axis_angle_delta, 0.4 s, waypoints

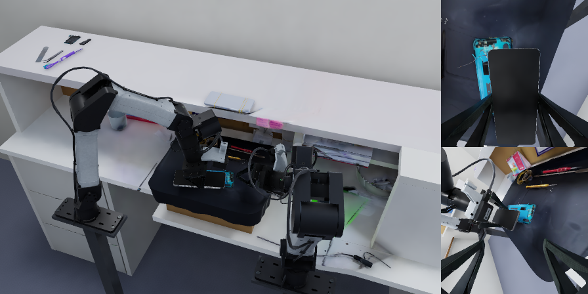R 219 -123 251, 24 86 -45, 51 -51 -69, 97. L 223 35 204, 7 -23 -97, -96 -26 0, 69. Camera -612 -325 1144, 70 25 -67, 34 -94 0

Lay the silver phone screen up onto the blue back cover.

right position: 0.0 0.0 0.0; gripper: 9.8
left position: 0.1 0.0 -0.2; rotation: 0.43 0.90 -0.01 0.5; gripper: 5.6
